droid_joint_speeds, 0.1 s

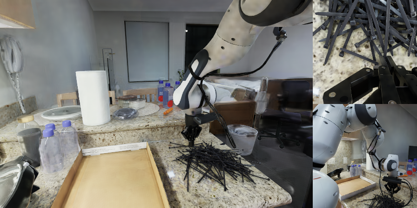R joints 4 24 -11 -118 7 143 -19, 586 -73 24, 0 0 -100, -14 99 0, 7. Camera 21 402 426, 87 -43 -25, -44 -90 -2

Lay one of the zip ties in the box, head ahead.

[0.02, -0.26, -0.04, 0.02, -0.08, -0.26, 0.05, 1.00]
